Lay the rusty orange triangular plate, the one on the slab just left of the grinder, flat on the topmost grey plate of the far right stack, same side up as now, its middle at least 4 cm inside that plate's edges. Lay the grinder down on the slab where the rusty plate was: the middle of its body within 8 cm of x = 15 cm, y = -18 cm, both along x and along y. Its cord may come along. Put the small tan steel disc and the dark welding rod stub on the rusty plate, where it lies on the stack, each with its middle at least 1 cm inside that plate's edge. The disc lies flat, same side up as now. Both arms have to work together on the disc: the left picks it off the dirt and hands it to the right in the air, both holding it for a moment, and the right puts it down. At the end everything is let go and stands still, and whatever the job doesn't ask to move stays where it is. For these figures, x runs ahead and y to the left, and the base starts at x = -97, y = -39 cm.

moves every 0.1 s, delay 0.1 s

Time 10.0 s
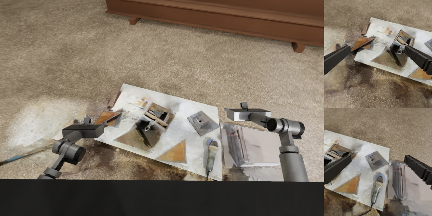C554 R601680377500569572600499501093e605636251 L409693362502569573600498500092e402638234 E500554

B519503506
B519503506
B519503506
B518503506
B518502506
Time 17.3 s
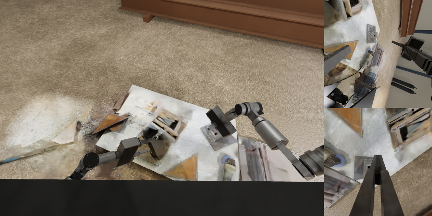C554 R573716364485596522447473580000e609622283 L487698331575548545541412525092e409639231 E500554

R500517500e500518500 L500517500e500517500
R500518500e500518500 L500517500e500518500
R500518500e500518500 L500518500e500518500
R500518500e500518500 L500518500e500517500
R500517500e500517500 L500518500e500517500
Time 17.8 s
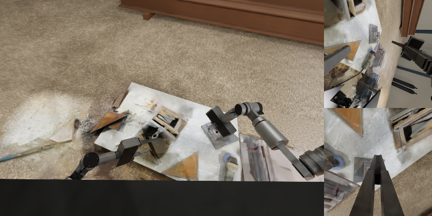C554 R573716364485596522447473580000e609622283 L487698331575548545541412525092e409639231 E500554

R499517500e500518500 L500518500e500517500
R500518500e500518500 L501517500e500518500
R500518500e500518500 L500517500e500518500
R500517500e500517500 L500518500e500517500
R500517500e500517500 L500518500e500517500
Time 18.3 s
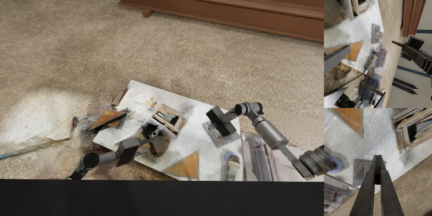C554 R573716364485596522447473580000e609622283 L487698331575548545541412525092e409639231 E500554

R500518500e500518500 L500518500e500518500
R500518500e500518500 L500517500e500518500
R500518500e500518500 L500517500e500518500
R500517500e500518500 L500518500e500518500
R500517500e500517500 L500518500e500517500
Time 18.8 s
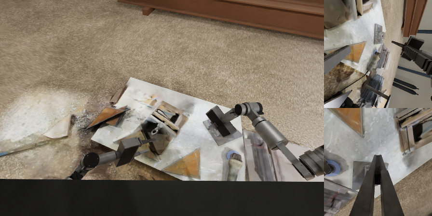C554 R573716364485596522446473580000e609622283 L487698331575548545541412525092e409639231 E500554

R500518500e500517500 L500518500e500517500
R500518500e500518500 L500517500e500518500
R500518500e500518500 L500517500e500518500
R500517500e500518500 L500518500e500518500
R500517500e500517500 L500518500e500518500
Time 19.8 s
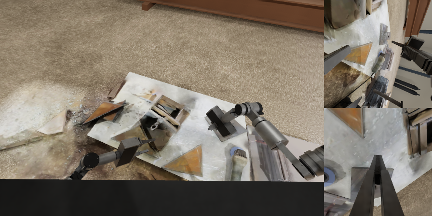C554 R573716364485596522447473580000e609622283 L487698331575548545541412525092e409639231 E500554

R500517501e500518500 L500518500e500518500
R500518501e500517500 L500518500e500518500
R500518500e500517500 L500517500e500517500
R500517500e500518499 L500517500e500517500
R500517500e500518500 L500518500e500518500
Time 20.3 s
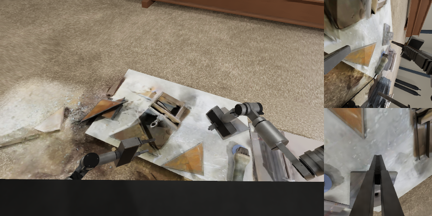C554 R573716364485596522447473580000e609622283 L487698331575548545541412525092e409639231 E500554

R500518500e501518500 L500518500e500517500
R500518500e500517500 L500517500e500517500
R500518500e500518500 L500517500e500517500
R500518500e500518499 L500518500e500518500
R500517500e500518500 L500518500e500518500
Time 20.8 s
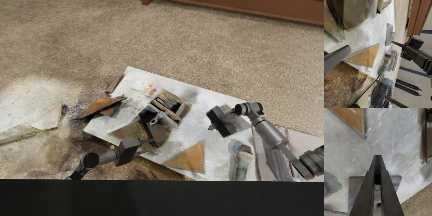C554 R573716364485596522447473580000e609622283 L487698331575548545541412525092e409639231 E500554

R500517500e501518500 L501518500e501517500
R500518500e500517500 L500518500e500517500
R500518500e500518500 L499518500e500517500
R500518500e500518499 L500517500e500518500
R500518500e500518500 L500517500e500517500
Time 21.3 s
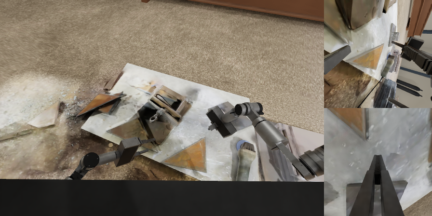C554 R573716364485596522447473580000e609621283 L487698331575548545541412525092e409638231 E500554

R500511500e501511500 L500512500e500511500
R500505500e500506500 L500506500e500505500
R500503499e500504499 L500503500e500504500
R499503500e501505500 L500502500e500505500
R500503500e502505500 L500503500e500505499
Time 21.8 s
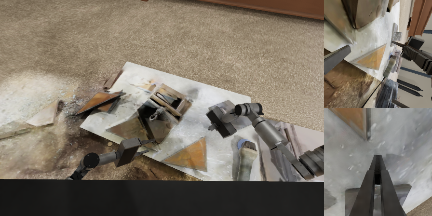C554 R573716364485596522447473580000e608621283 L487698331575548545541412525092e409638231 E500554

R500504500e501504500 L500504500e500504500
R500503500e500503500 L500503500e500503500
R500503500e501504499 L500503500e500504500
R500503500e501505499 L500502500e500505500
R500503500e502506499 L500503501e500506499
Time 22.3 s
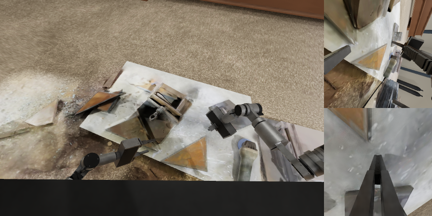C554 R573716364485596522446473580000e608622283 L487698331575548545541412525092e409638231 E500554

R500503500e501505500 L500504500e500505500
R500503500e501504499 L500503499e500504499
R500503500e501505500 L500503500e500505499
R500503500e502506499 L500503500e500506499
R500503500e500504500 L500503500e500504500
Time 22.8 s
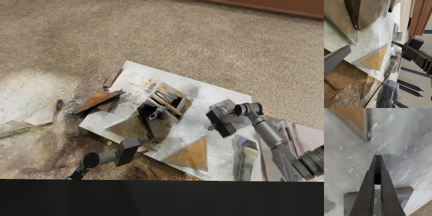C554 R573716364485596522446473580000e608621283 L487698331575548545541412525092e409638231 E500554

Re500502500 Le500502500
Re501502500 Le500502500
Re501502500 Le500502500
Re501502500 Le500502500
Re501502500 Le500502500
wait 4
R490502496
R480504491
R476504490
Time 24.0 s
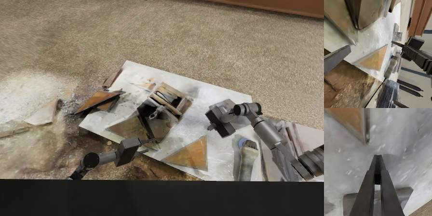C554 R569716363485596523447473580000e607622282 L487698331575548545541412525092e409639231 E500554

R477504489
R477504489
R477505490500500499500
R477505490
R477504490
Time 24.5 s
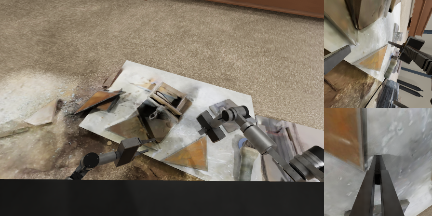C554 R555719357486596523447473581000e601625280 L487698331575548545541412525092e409639231 E500554

R487502494
R496501499
R500501500
hold
hold
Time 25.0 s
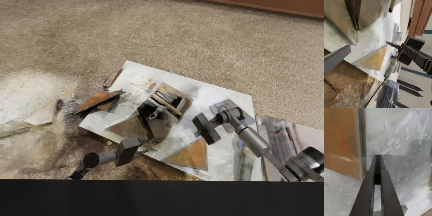C554 R553719356486596523447473580000e599625280 L487698331575548545541412525092e409639231 E500554

hold
R501502500
R501504499
R501504499
R500502500
R500503500
R500504500
R500503500
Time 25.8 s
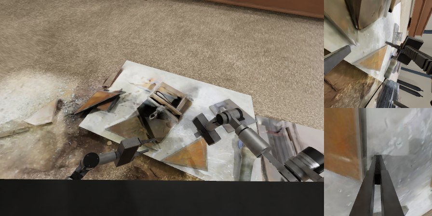C554 R554721356486596523447473580000e599625280 L487698331575548545541412525092e409639231 E500554

R500503500
R500504500
R499504499
R499504499
R500504500
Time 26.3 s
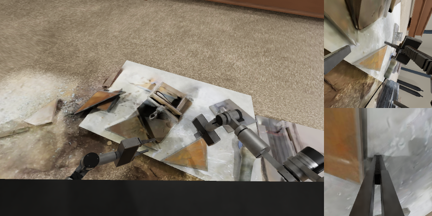C554 R553722356486596523447473580000e598625280 L487698331575548545541412525092e409639231 E500554

R500500500
R500500500
hold
R500500500
R501499499
hold
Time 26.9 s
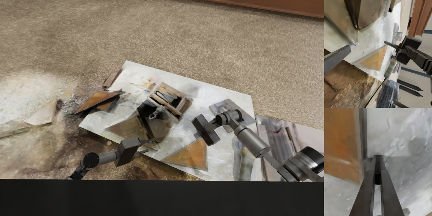C554 R553722355486596523447473580000e599626279 L487698331575548545541412525092e409639231 E500554

R504500496
R507500492500501500500
R510501490500503500500
R511501490500504500500
R511501490499505500500
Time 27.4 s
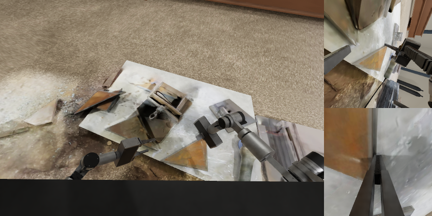C554 R557722351486596524451472583000e603628275 L487698331575548545541412525092e409639231 E500554

R508501493499504500500
R508501493500503500500
R510502490500504499500
R511502489500505499500
R511502489500505500500
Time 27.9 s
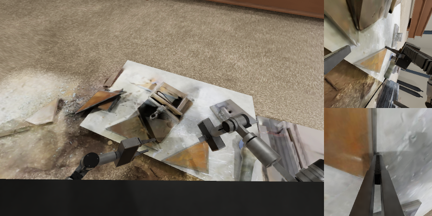C554 R560721348488596526458472586000e607630271 L487698331575548545541412525092e409639231 E500554

R508502491
R508502491499502499500
R510503488499504499500
R511502488499505500500
R511502488499505499500
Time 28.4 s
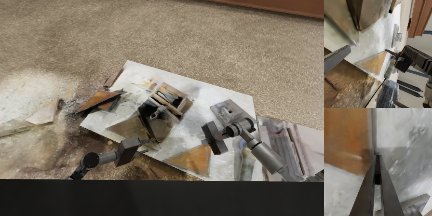C554 R565721343490596526465472589000e611631265 L487698331575548545541412525092e409639231 E500554

R509503490500503499500
R508502489500503500500
R510502487499504500500
R510503486499504499500
R510503486499505499500
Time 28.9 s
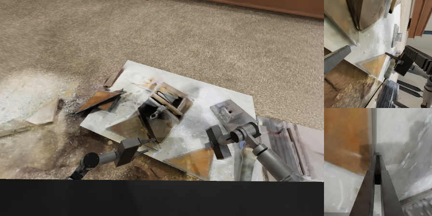C554 R569721338492596527473471592000e614633260 L487698331575548545541412525092e409639231 E500554

R508502489499504499500
R508502489500503499500
R500500500500500500500 B500500500
R500500500500500500500 B500500500
R504502494
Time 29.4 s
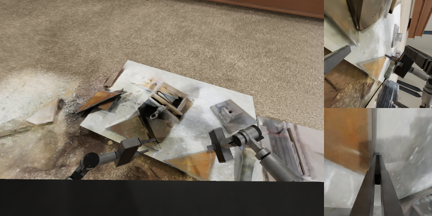C554 R571721336493596528475471592000e616633258 L487698331575548545541412525092e409639231 E500554

R502502497
hold
hold
R500501501
R500501502
R500501502
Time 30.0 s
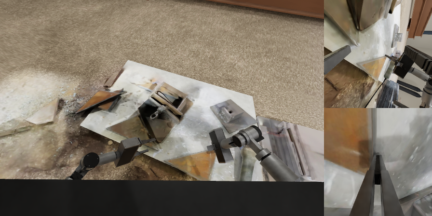C554 R571721336493596527476472593000e616633257 L487698331575548545541412525092e409639231 E500554

hold
R500502500
R499503500
R499503500
R500503500
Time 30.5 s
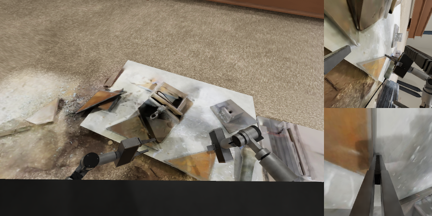C554 R571722336493596527476472593000e615633258 L487698331575548545541412525092e409639231 E500554

R500500500
R500500500
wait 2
R502499496500502500500
R504498493499504500500
R505500488499505500500
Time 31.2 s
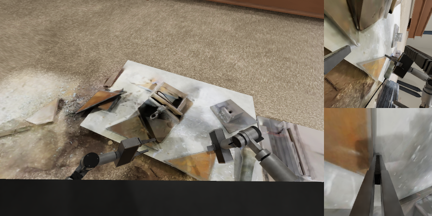C554 R572722335494596527478472593000e616634256 L487698331575548545541412525092e409639231 E500554

R506500485500506500500
R507501481500507500500
R509502478499508500500
R508501478499508500500
R507501477499508499500
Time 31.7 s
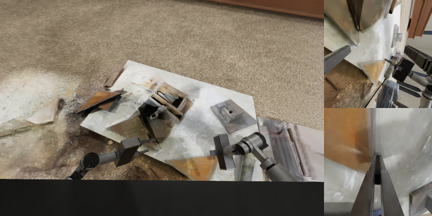C554 R576721325498596528493471596000e618635247 L487698331575548545541412525092e409639231 E500554

R505501479500507499500
R504501483500505500500
R502502490
R501502497
hold
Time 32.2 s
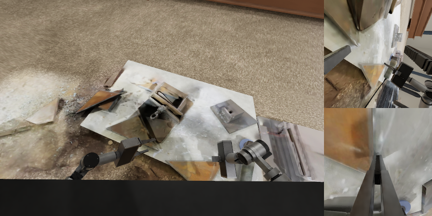C554 R577721320500596529499471596000e620635242 L487698331575548545541412525092e409639231 E500554

R500501498
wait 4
R501498501
R500495504
R498479505504497502500
R497464506509494505500
R484468510513492507517
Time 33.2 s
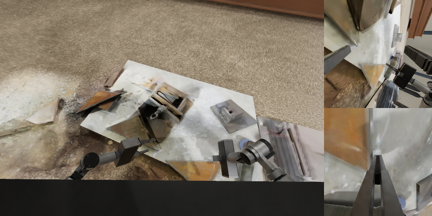C554 R575711321493593536494463593003e622634240 L487698331575548545541412525092e409639231 E500554

R469476515515490508517
R463482517515490508527
R461485518515490508517
R460485518514490508525
R461484518514490508518
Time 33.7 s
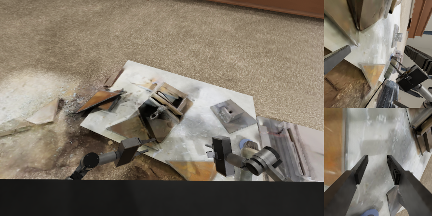C554 R554701331471577557485437577047e625634236 L487698331575548545541412525092e409639231 E500554

R460484518515490508526
R460484519515490508518
R461484518515490508525
R462484518515490508517
R472489514510493506514
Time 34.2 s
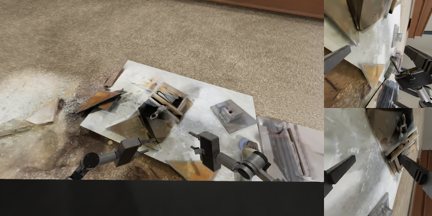C554 R534693340449554567483417554087e625634239 L487698331575548545541412525092e409639231 E500554

R481492510507496504507
R491496504504498502500
R498499501
hold
hold
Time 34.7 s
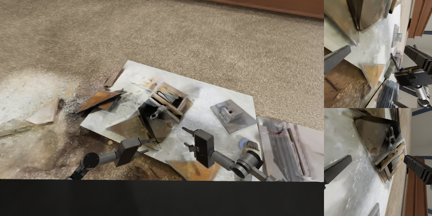C554 R530692342446549568484414549091e624634242 L487698331575548545541412525092e410639230 E500554

B495499497
B490498493
B486497491
B482496490
B482495489
B481495489
B481495489
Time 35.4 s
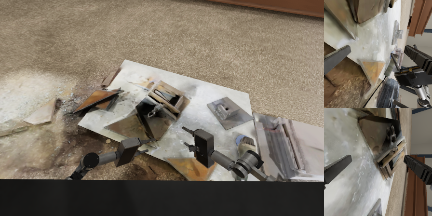C554 R530691342446549568484414549091e624634243 L487698331575548545541412525092e409639231 E500554

B481496489
B482496489
B482496488
B482496488
B482496489
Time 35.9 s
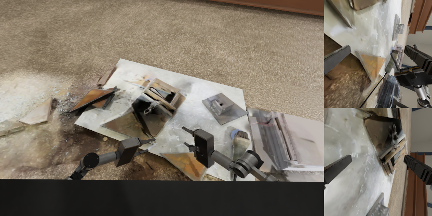C554 R530691342446549568484414549091e624634243 L487698331575548545541412525092e409639230 E500554

B481496489
B481495489
B481495489
B482495489
B482496488
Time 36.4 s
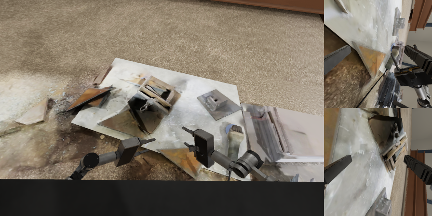C554 R530691342446549568484414549091e624634243 L487698331575548545541412525092e409639231 E500554

B482496488
B482496488
B481495489
B482495489
B482495489
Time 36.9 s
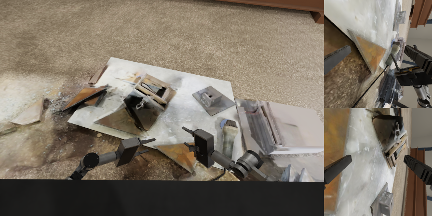C554 R530691342446549568484414549091e624634243 L487698331575548545541412525092e409639231 E500554

B482496489
B482496489
B481496489
B481496489
B481495488
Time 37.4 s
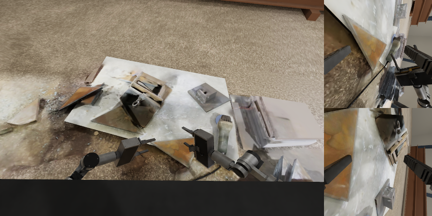C554 R530691342446549568484414549091e624634243 L487698331575548545541412525092e409639231 E500554

B482495488
B482495489
B482496489
B482496489
B481496488
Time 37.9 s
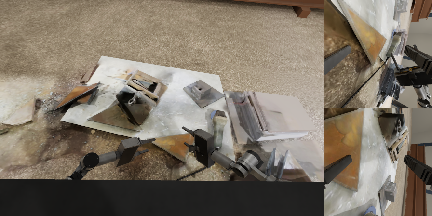C554 R530691342446549568484414549091e624634243 L487698331575548545541412525092e409639231 E500554

B481495488
B481495488
B482495489
B482495489
B482496489
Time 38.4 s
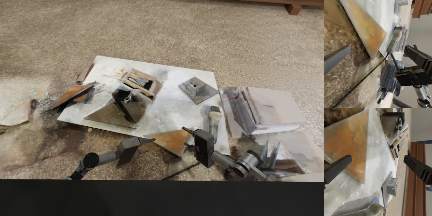C554 R530691342446549568484414549091e624634243 L487698331575548545541412525092e409639231 E500554

B482496489
B482496489
B482495489
B486496492
B491497495
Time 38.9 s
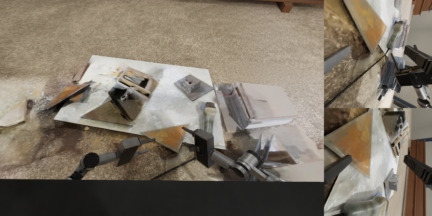C554 R530691342446549568484414549091e624634244 L487698331575548545541412525092e409639231 E500554

hold
hold
hold
hold
L504503503500501499500
R501501500 L508505505
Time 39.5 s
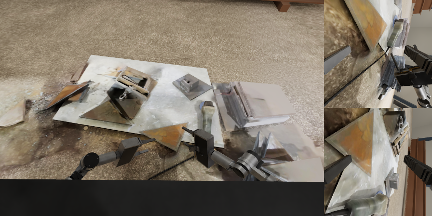C554 R530691342446549568484414549091e624634243 L488699331576548544541412525092e410639233 E500554

L514507509500504499500
R501501500 L520511512501506499500
R501502500500499501500 L522511516501506499500
L522511515500506499500
L522510515500506499500
